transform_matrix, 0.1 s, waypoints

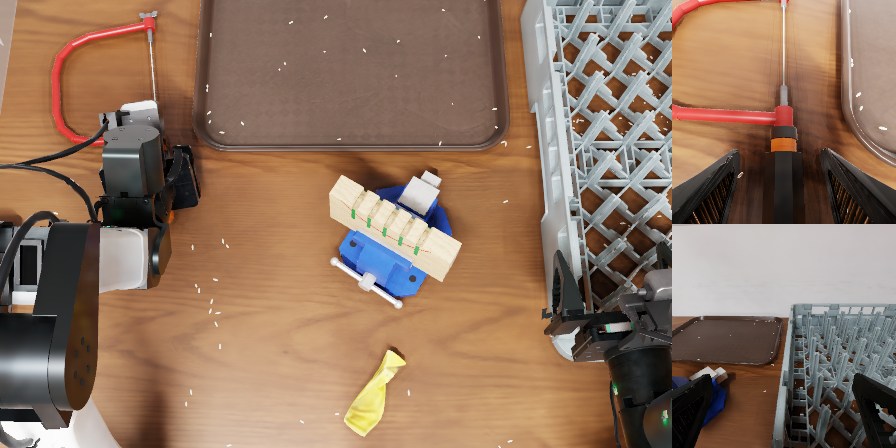R 243 -234 181, 99 9 -11, 9 -100 -4, 97. L 428 260 20, 74 10 -66, 15 -99 2, 56. Camera 27 29 897, 34 1 -94, 0 -100 -1
right matrix: 0.114 0.086 0.990 0.243 -0.025 -0.996 0.089 -0.234 0.993 -0.035 -0.112 0.181; gripper: 0.097
left matrix: 0.655 0.153 0.740 0.428 0.114 -0.988 0.104 0.260 0.747 0.016 -0.665 0.020; gripper: 0.056

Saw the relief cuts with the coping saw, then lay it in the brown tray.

left matrix: 0.659 0.163 0.734 0.425 0.132 -0.986 0.101 0.260 0.740 0.031 -0.672 0.018; gripper: 0.055
